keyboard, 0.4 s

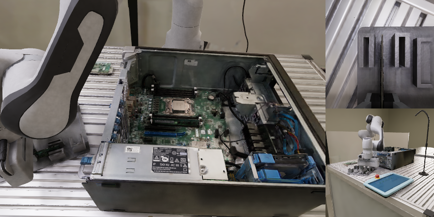R -305 448 248, 0 100 0, -41 0 91, 3. Camera 478, 3 73 68, 100 -5 0

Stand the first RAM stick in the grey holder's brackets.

> r22 x3
